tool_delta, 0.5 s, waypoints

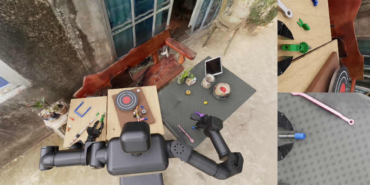R 495 1245 337, -9 100 3, 41 1 91, 22. L -377 1252 384, 18 40 90, 98 0 -19, 34. Camera 1300, -2 87 49, 100 2 0

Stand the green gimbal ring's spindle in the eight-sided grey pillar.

R500500500 L500499518499499500499
